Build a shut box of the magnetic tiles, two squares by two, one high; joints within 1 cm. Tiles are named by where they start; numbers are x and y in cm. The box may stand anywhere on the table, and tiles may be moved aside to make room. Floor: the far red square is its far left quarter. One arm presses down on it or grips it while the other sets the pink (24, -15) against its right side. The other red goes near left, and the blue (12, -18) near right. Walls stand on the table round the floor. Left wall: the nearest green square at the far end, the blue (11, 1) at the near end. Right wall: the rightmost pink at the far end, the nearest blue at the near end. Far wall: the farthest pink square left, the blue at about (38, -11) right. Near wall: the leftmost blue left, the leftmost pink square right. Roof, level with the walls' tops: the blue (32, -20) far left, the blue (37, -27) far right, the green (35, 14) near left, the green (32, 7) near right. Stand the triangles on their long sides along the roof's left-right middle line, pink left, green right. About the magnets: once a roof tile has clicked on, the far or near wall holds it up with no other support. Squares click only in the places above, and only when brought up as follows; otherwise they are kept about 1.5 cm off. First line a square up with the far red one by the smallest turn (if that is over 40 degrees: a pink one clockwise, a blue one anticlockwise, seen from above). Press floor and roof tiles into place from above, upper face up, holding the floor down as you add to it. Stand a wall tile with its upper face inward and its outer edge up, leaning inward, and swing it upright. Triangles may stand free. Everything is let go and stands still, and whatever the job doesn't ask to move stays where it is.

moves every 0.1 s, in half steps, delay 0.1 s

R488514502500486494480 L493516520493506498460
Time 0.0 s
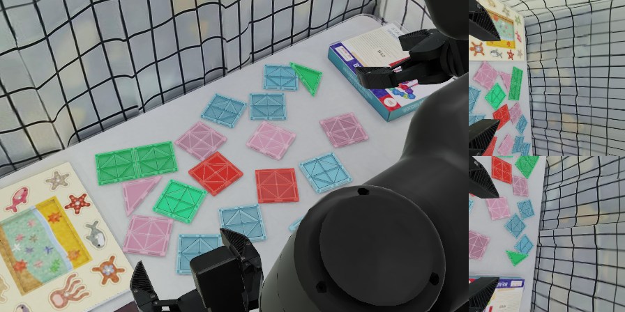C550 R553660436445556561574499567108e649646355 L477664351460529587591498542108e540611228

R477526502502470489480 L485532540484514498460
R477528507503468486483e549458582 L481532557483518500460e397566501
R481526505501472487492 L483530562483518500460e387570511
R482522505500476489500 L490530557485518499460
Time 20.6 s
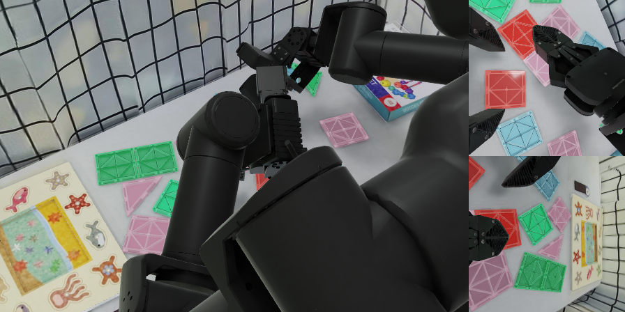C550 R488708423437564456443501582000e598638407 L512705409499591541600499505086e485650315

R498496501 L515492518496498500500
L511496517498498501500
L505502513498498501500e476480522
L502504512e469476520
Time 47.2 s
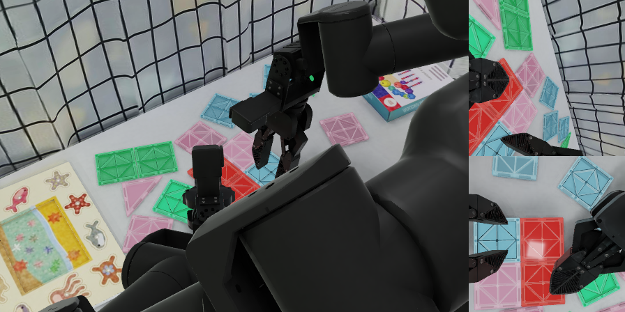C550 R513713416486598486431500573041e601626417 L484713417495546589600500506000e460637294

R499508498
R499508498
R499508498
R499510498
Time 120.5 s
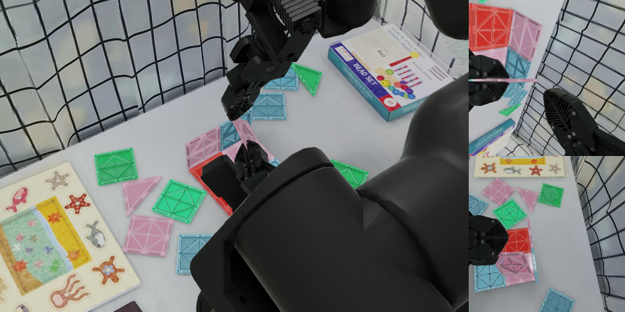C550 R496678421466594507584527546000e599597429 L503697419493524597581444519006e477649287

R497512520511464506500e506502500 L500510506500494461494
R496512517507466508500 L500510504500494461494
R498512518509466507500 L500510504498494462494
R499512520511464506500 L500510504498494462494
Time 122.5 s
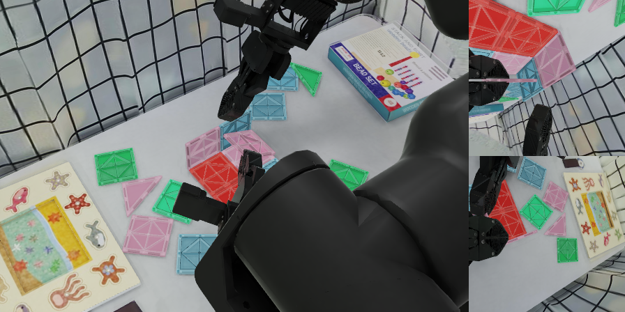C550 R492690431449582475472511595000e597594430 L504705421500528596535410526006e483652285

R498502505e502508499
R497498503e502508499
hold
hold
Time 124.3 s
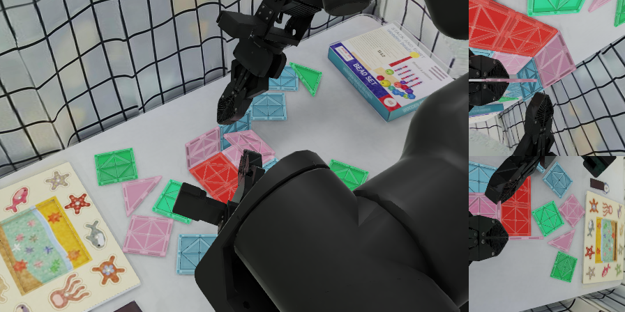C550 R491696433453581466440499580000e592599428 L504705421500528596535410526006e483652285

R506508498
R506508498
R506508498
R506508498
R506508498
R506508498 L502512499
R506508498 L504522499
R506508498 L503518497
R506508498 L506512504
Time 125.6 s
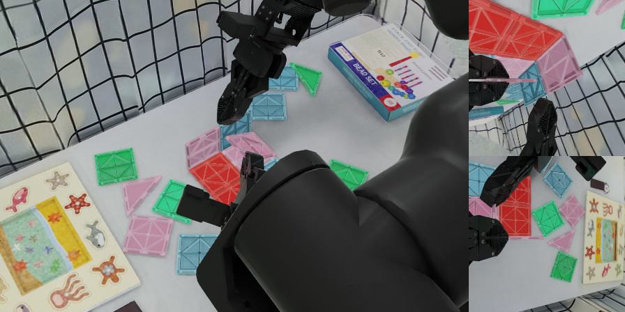C550 R491696433453581466440499580000e592599428 L505708423500528596535410526006e485653288

R506508498 L506504504
R506508498 L506506504
R506508498 L506506504
R506508498 L503506503
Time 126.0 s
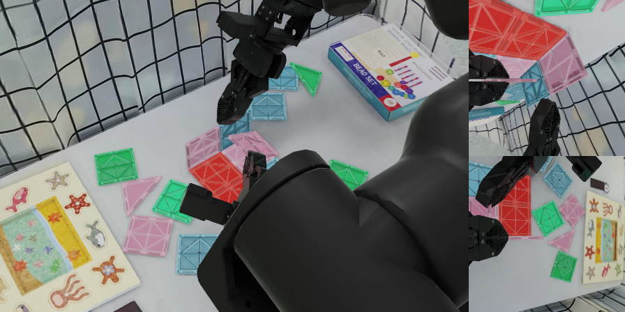C550 R491696433453581466440499580000e592599428 L506709424500528596535410526006e486654289

R506508498 L501504502
R506508498
R506508498
R506508498
R506508498
R506508498
R506508498
R506508498
R506508498 L501498502491500510494
R506508498 L503494503484500519494
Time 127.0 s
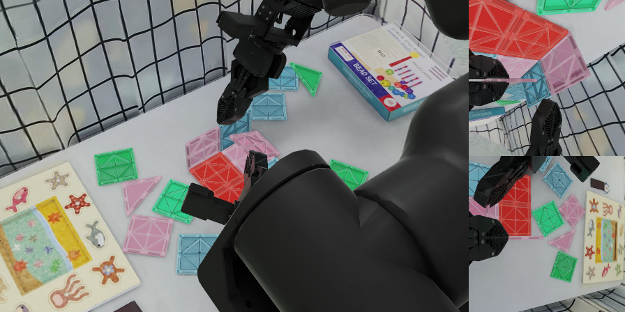C550 R491696433453581466440499580000e592599428 L507709424500529596536411527006e487654290

R506508498 L506490504481502524494
R506508498 L508490503481502524494
R506508498 L508490503480500525494
R506508498 L510492503480500525494
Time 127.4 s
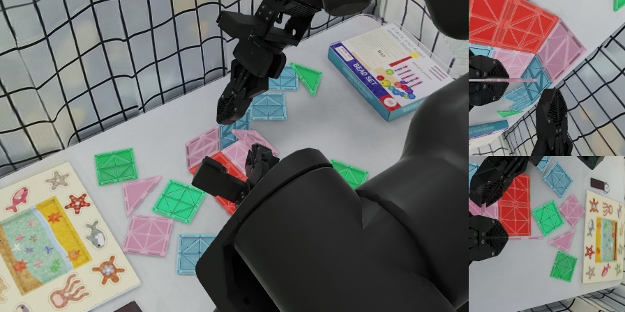C550 R491696433453581466440499580000e592599428 L507707425495539592549421536006e485653292

R506508498 L510492505481502522494
R506508498 L512492504481502522494
R506508498 L512492504480502525494e506502526
R506508498 L512494504480502525494e509502529
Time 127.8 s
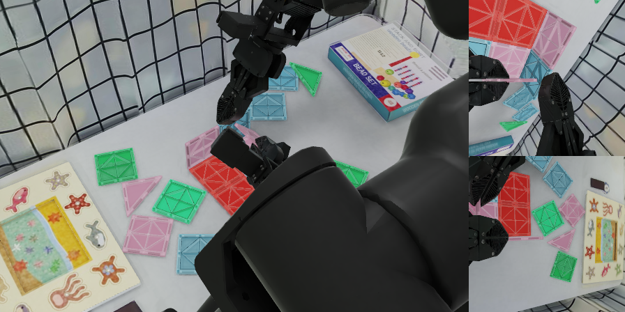C550 R491696433453581466440499580000e592599428 L509705427485551585563439548006e483652298

R506508498 L513496506481500522494
R506508498 L513496506481500524494
R506508498 L513496506480502525494
R506508498 L513496506480502525494
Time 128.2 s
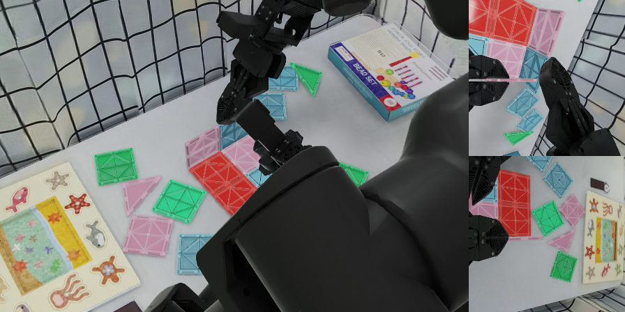C550 R491696433453581466440499580000e592599428 L510703428475559577572458555006e485652305

R507508497 L513498506481502524494
R508508499 L514498508481500524494
R506508500 L514500508480500525494
R506508500 L514500508480502525494
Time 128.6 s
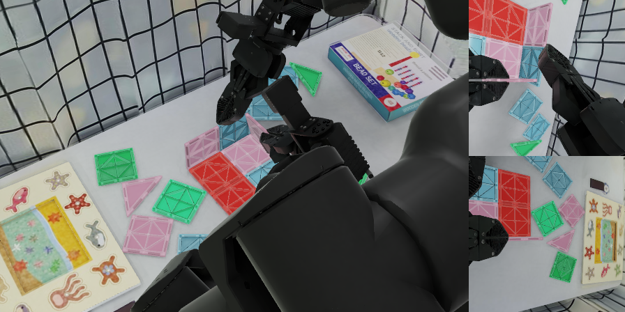C550 R491696432453581466440499580000e592599428 L512702429466563570577476559006e488651314

R506508500 L508502503489502515494
R506508500 L508502503489502515494
R506508500 L510502505484500521494
R506508500 L508502503489500515494
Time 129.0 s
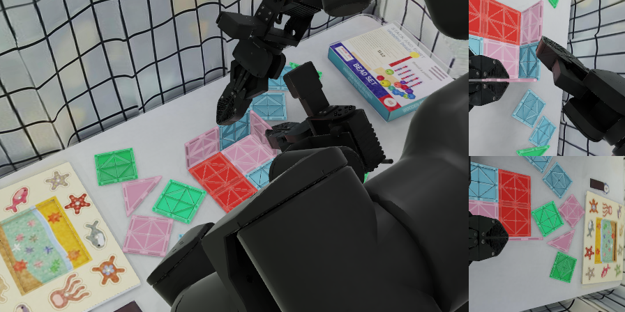C550 R491696432453581466440499580000e592599428 L514702430456565562579496561006e492650322

R506508500 L503504501496500506494
R506508500
R506508500
R506508500
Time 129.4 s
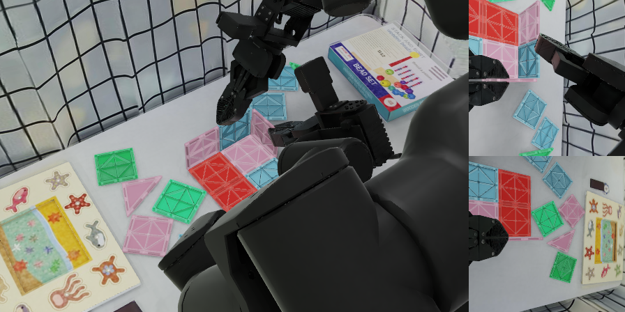C550 R491696432453581466440499580000e592599428 L515702431453565560579502561006e494649325

R506508500
R506508500
R506508500
R506508500
R506508500 L499502498498502501516
R506508500 L499502498498502501516
R506508500 L502502499500500500514
R506508500 L504500500501500497506
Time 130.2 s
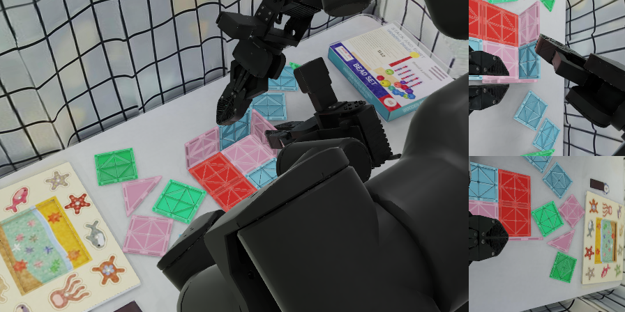C550 R491696432453581466440499580000e592599428 L514702431453565559579503561017e494649325

R506508500 L504498500
R506508500
R506508500
R506508500
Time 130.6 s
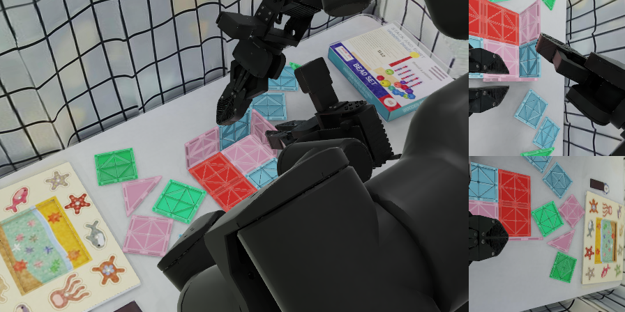C550 R491696432453581466440499580000e592599428 L515702431453565560580502560020e494649325

R506508500 L509484486500504504500
R506508500 L519468471499506509500
R506508500 L507460463498514518500
R506508500 L487460460499522526500
R506508500 L461464466499524530509e447494463
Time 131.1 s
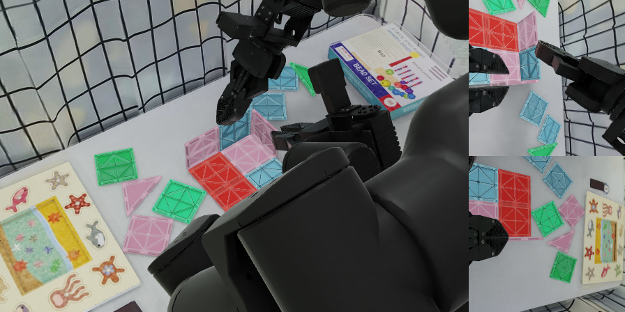C550 R491696432453581466440499580000e592599428 L516696425451562562583510555020e490649323

R506508500 L452470471498524529509e448492460
R506508500 L445476474498522529507
R506508500 L442476477499524530500
R506508500 L443476479499524530500
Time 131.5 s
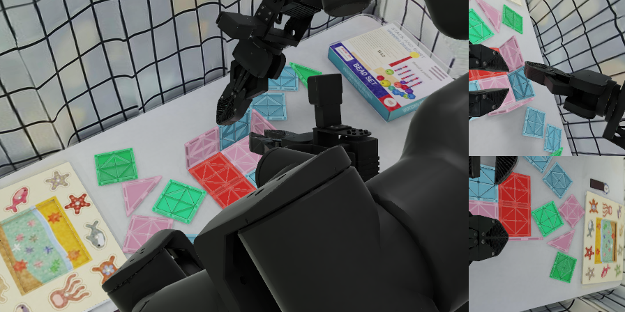C550 R491696432453581466440499580000e592599428 L506691419450552569587529540028e478646315

R506508500 L440478478499524530500e450480455
R506508500 L440478478498524529500e455482449
R506508500 L441482474496522527500
R506508500 L440478478499522530500
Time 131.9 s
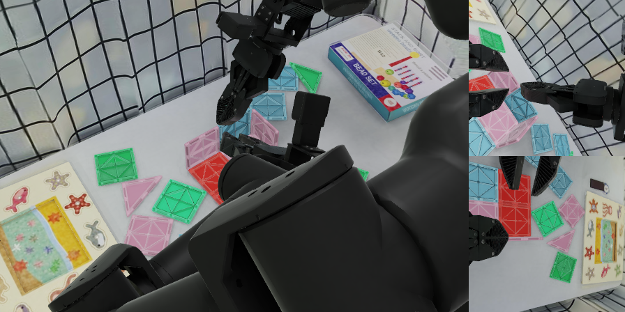C550 R491696432453581466440499580000e592599428 L494687414453543577584548524028e467640307

R506508500 L441478480499524530500
R511486496 L441482475496524529500
R514464492 L440480478497522531500e456454453
R527468475502500495500 L447482480498520529500e466460455
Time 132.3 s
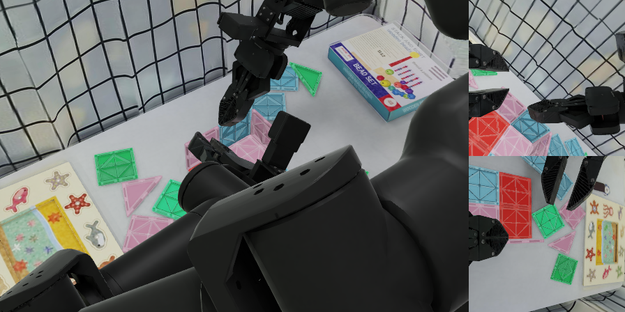C550 R492695431454582465440500580000e593598428 L482683410458534584575566510028e456631300

R535480458507498495500 L455486479498518522500
R538494449505498496500 L463488482498516518500
R539500451505498496540 L467488487500512517500
R541506450504498494540 L470490488500512517500
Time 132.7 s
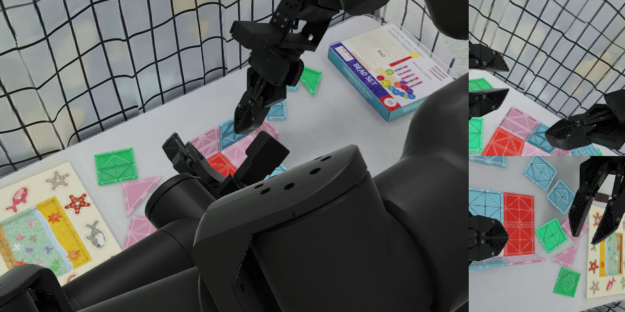C550 R499693425457585468440500580000e599593430 L474680407463530588565576501028e450624293

R543508449502498495540e533502502 L472492487498512516500
R543508449504498494540e534506500 L482496492498506507500
R541510446505500496540 L497498499
R538508443503498497539
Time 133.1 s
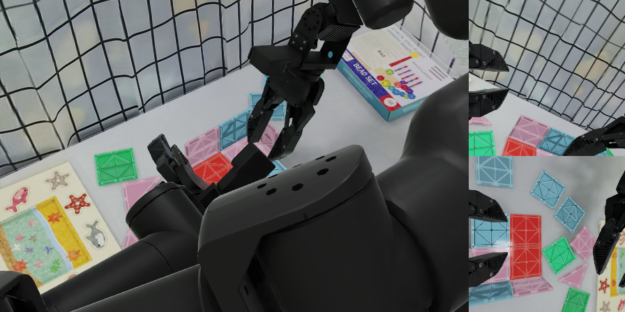C550 R508696415462588471440500580048e605593430 L468679405466527590557582497028e447619289

R543510445502498495525
R545512444504498494513
R544512447502498495500
R543512445502498495500
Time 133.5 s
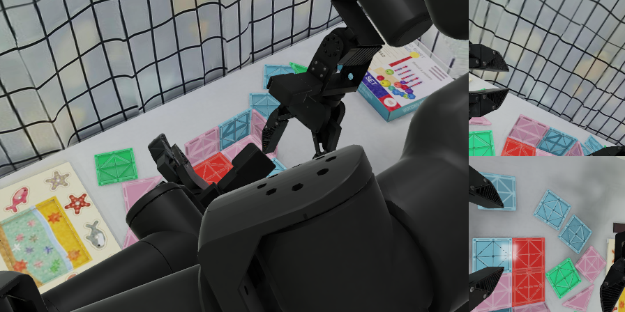C550 R518699403465590474439499579088e610593430 L468679405467527590558582497028e447619289

R546514446503500492500
R545512444503498492500e513520495
R537512451e513524495
R525508460501500497500
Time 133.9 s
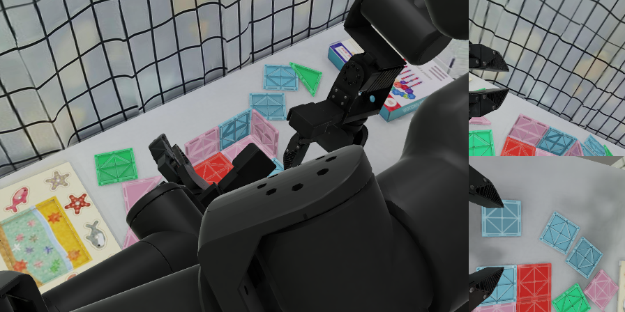C550 R526702394470593477438500579088e611595430 L469679405467527590558582497028e447619289

R521506471
R514504475
R512504480502498499500
R510508488
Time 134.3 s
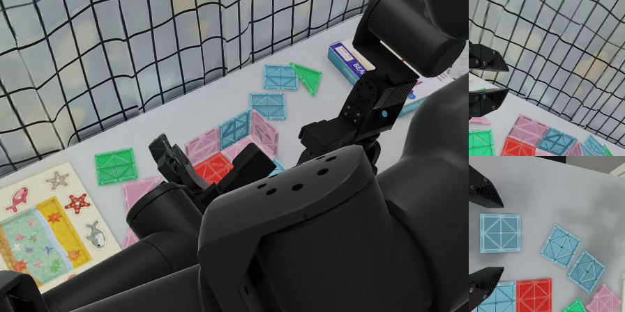C550 R531704388471593478438500579088e612598429 L469679405467527590558582497028e447619289

R505510490
R504510494
R502510495499500498500
R501512497
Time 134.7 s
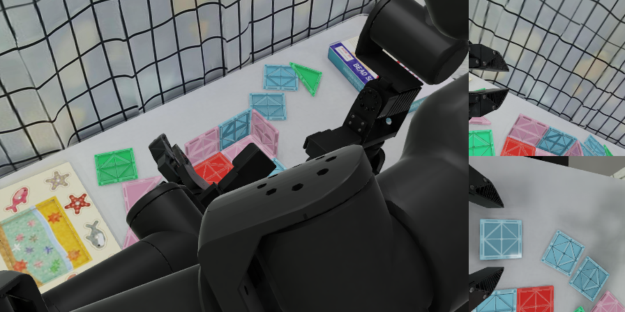C550 R533706386472594478437500578088e612599429 L469679405467527590558582497028e447619289

R501512497
R499506498
hold
R496498501
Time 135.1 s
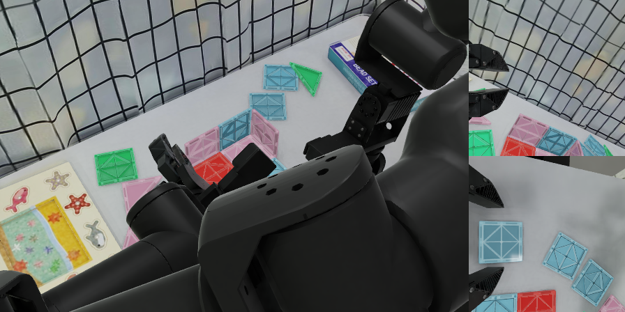C550 R533708385473594478437501578088e611600429 L469679405467527590558582497028e447619289

R496498501
R496498501
R496498501
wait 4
R498514501
R496528501
R502534499
R506528498
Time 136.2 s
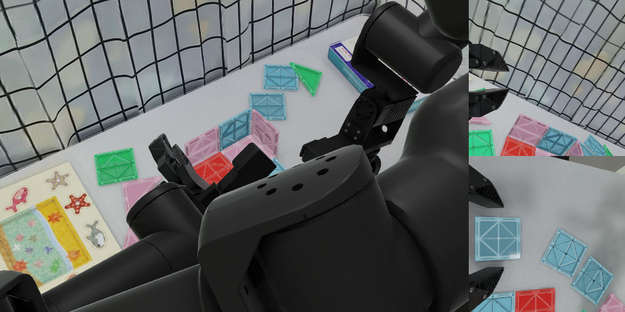C550 R532711386472594478438500578088e610602429 L469679405467527590558582497028e447619289

R506516498
R504514499
R503514497
R505518496
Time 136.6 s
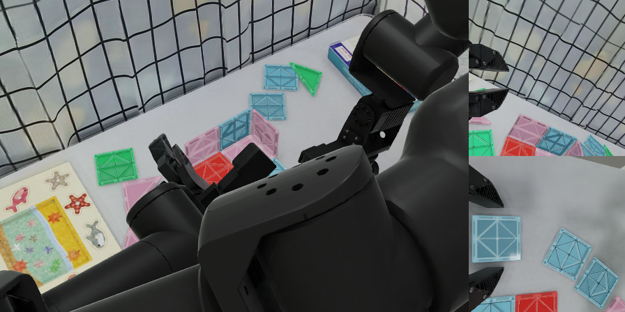C550 R532714386472594478438500578088e610604428 L469679405467527590558582497028e447619289

R504518499
R504518499
R506514498
R506508498
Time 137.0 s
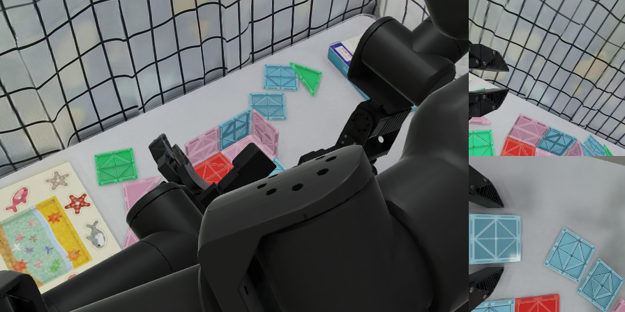C550 R532716386472594478438500578088e609605428 L469679405467527590558582497028e447619289

R504504499
R504502499502500499478
R504502499502500499478
R505502496499500498482
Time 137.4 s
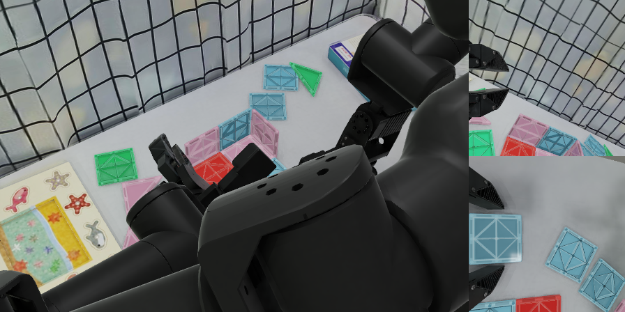C550 R532717386473594479438500578079e609605428 L469679405467527590558582497028e447619289

R501502497500500500492
R502500499500500500492
R502500499500500500493
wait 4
R498480501500506500490
R497458503500512500490
R480446516501524502490
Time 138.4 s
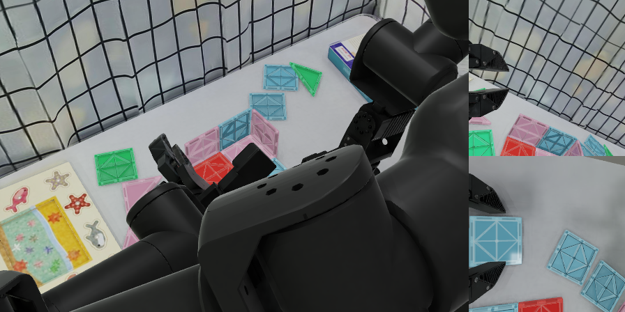C550 R533716385473594479440501580074e610605428 L469679405467527590558582497028e447619289

R468448529501534504490
R462456534501536502490
R462464534501536502490
R456468541501538502490
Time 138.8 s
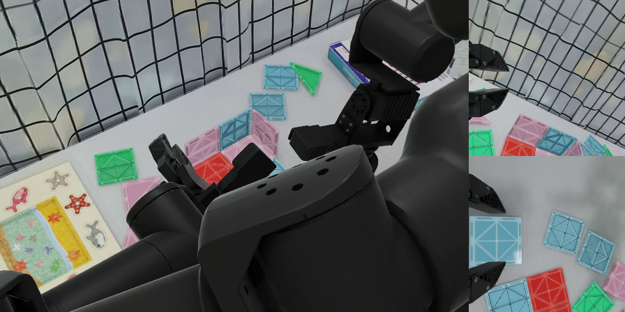C550 R529707390469594486460501592074e611605428 L469679405467527590558582497028e447619289

R459472537501538502490
R458472540501536502490e489522494
R459472539500536500490e488522492
R458472540501538502490
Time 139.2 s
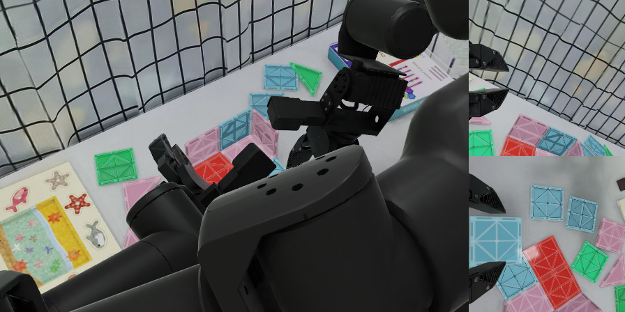C550 R522701397466594495486500599074e609607427 L469679405467527590558582497028e447619289

R457474538501538502490
R459474537499538503490
R458474540499536503490
R459474539500536500490
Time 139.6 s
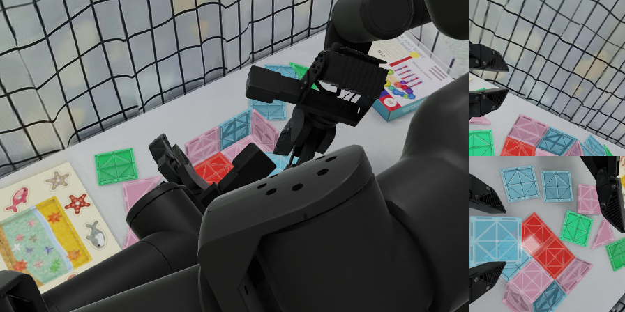C550 R515697404466594503510500599074e607609426 L469679405467527590558582497028e447619289

R459472539500538500490
R458472540501538502490
R458472540501538502490
R461474537501536502490
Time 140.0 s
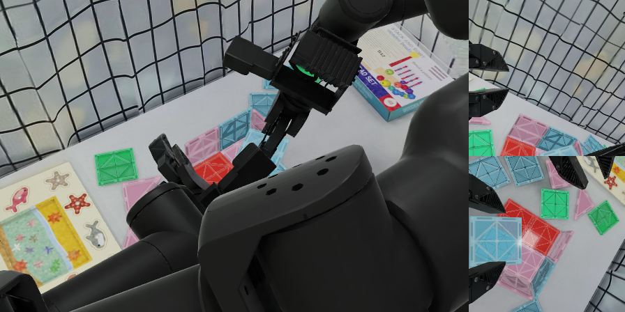C550 R507691412469594514539500592074e601610426 L469679405467527590558582497028e447619289

R461472537501536502490e470516490
R461474537501538502490e468516489 L524500506501504515500
R460474535499538503490 L548500514504508526500
R460474535498536501490 L569504518505512530500
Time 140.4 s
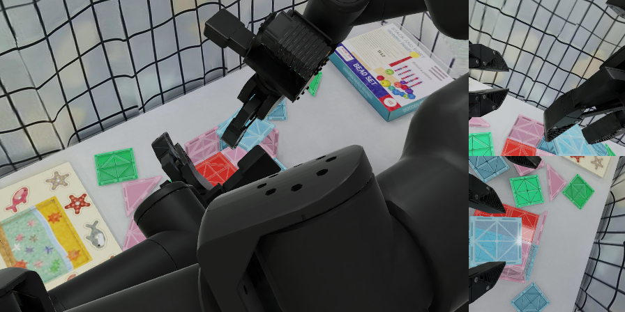C550 R500687420473594522562499578074e595612424 L471678406466523591552586497028e448621292

R461472537498536501490 L571506518504512533500
R473480523501522502490 L547508510502508521500
R474480523501520502490 L547506510502506521500
R473478530501526502490e468480500 L553504514503508531500
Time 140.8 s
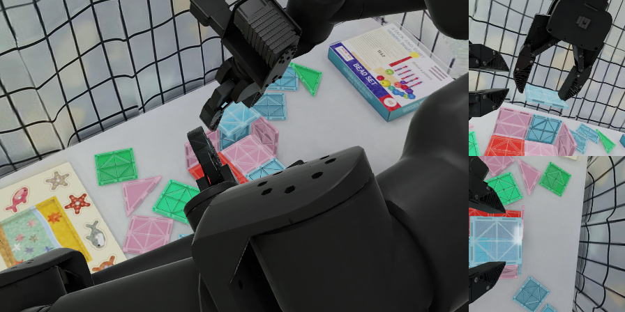C550 R495683425478594526576500565074e589613422 L482679409469516594537593496028e452627300

R476480522501520502490e474474504 L552504512503508520500
R488486513503506501490 L540506508503506518500e527526520
R495494504 L538502509503506520500e528526522
R497496503 L543508507500506517500
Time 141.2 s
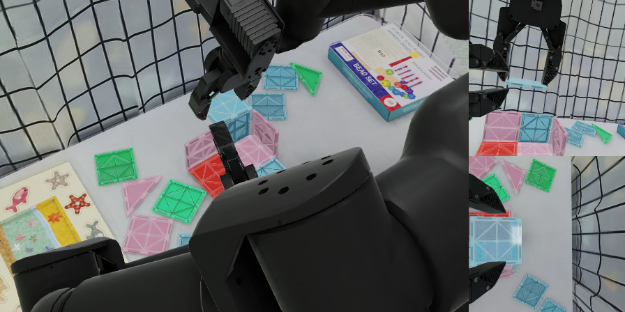C550 R491681428481594529583500555074e585610422 L492678412472507596518598498028e458632308

R497496503e497476508 L531504507501504515500
R497496503e495470510 L526502505502504512500
R501494508 L520502503502504510500
L516502502502502510500
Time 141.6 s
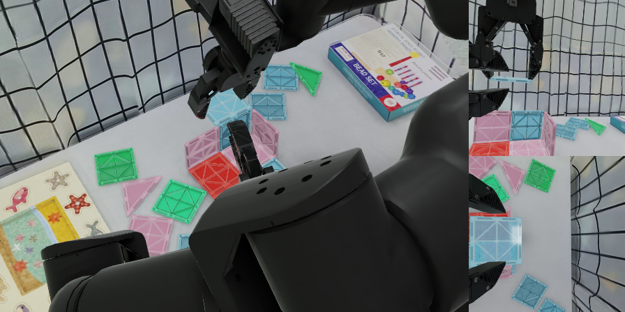C550 R491681429481594529583500555074e584607423 L498679413474503597508600499028e462635312

L514500503501502508500
Re496476506 L514500503501502508500
Re495472508 L514500503501502508500
R500496504 L512500504501502508500
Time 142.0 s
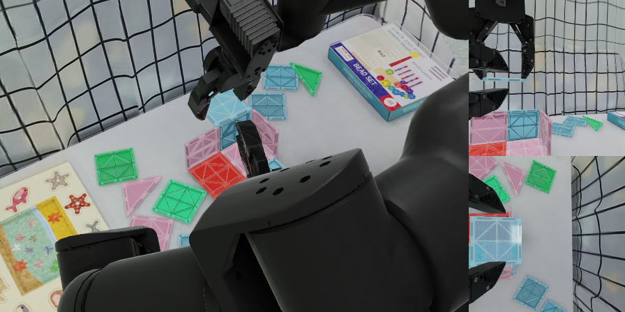C550 R491681428481594528583501555074e584606424 L501679414476501597503600499028e464636315

L507500502
hold
hold
hold
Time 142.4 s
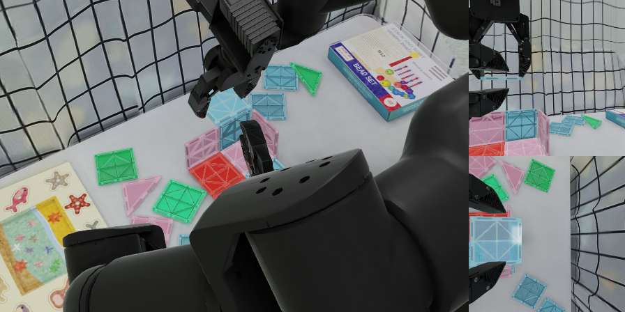C550 R491680429481594529583500555074e584604424 L502680414476501597500600499028e465637316

hold
hold
hold
hold
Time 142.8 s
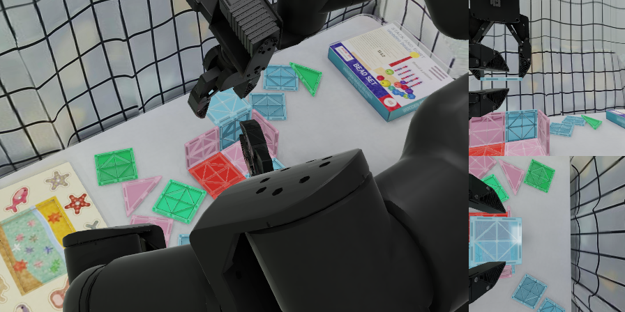C550 R491680429481594529583500555074e584604424 L502679414476500597500600500028e465637316

L494500524
L489500545
L486498557
L484498558
Re497484503 L488498537502500499471
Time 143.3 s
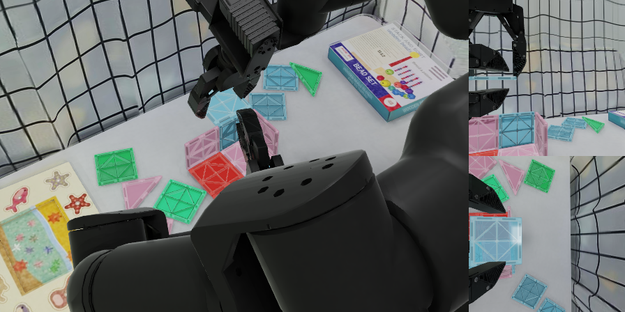C550 R491680429481594529583500555074e584604424 L501680421477500597500600499028e466636320

Re497484503 L494496513502500499471
R501498504 L498500501499500498479
L500502500499500498495
L500504500499500498494
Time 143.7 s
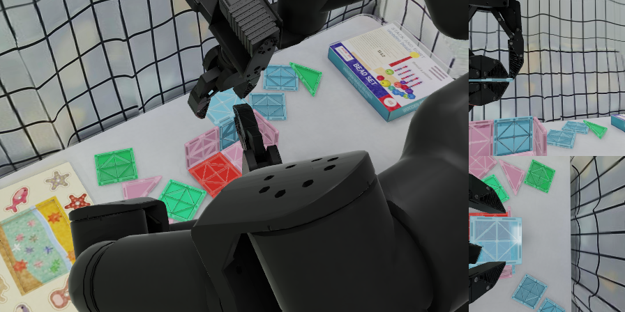C550 R491680429481594529583500555074e584602425 L500679426477499597500600501006e466634322

L500504500499500498494
R500500500500500500515
R500500500500500500515
R500500500500500500512
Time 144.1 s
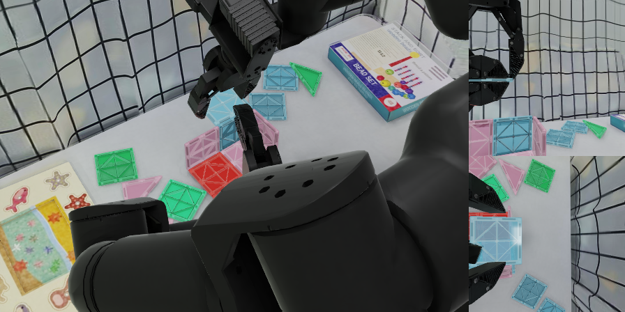C550 R491681429481594529583500555075e584602425 L500679426477500597500600500006e466634322

R502502499500500500505
hold
hold
hold
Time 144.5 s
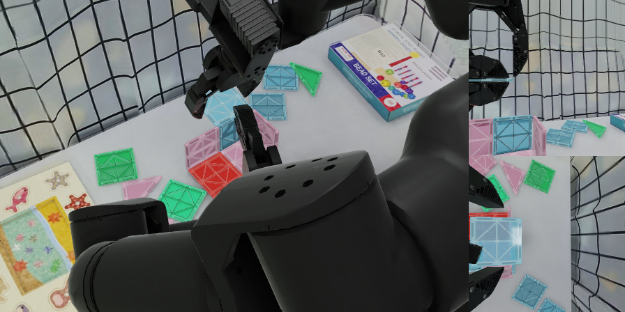C550 R491680428481594529583500555088e584602425 L500680426477500597500600500006e466635322

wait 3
L500502496497496486494
L503506492495494470494
R501482497 L507506491494494462494
R504464494 L505506492494494462494
R513442499506498504500e523464515 L505504492494494462494
